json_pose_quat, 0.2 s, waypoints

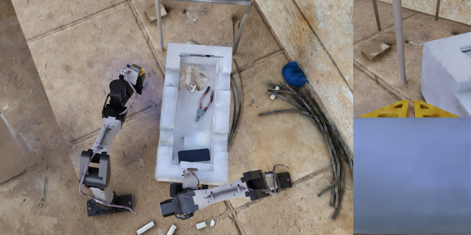R 28 4 140, 41 -10 -90, -21 -98 2, 93. L 517 136 247, 79 -56 -24, -58 -82 1, 2. Camera -56 59 1511, 27 -3 -96, -14 -99 -1
{"right": {"position": [0.028, 0.004, 0.140], "rotation": [0.031, 0.970, -0.102, 0.217], "gripper": 0.093}, "left": {"position": [0.517, 0.136, 0.247], "rotation": [0.190, 0.751, -0.237, 0.586], "gripper": 0.002}}

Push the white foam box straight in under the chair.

{"right": {"position": [0.037, 0.003, 0.139], "rotation": [0.031, 0.970, -0.103, 0.217]}, "left": {"position": [0.516, 0.135, 0.247], "rotation": [0.190, 0.753, -0.238, 0.583], "gripper": 0.003}}
